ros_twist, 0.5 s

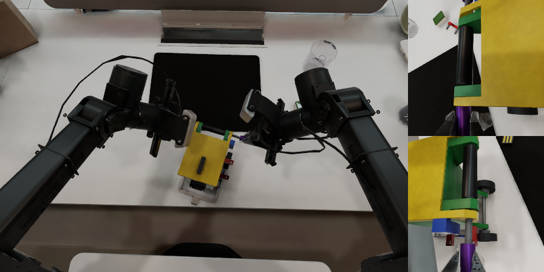R 358 -102 179, -1 69 -72, 93 -27 -27, 11. L 394 42 179, 19 -73 -66, -83 23 -50, 11. Camera 143 -4 756, 35 1 -94, 4 -100 0

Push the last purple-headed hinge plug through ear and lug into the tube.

right_twist: {linear: {x: 0.010, y: 0.030, z: 0.000}, angular: {x: -0.02, y: 0.00, z: 0.02}}
right_gripper: {position: 0.000}
left_twist: {linear: {x: 0.000, y: 0.001, z: 0.000}, angular: {x: 0.00, y: 0.00, z: 0.00}}
left_gripper: {position: 0.000}
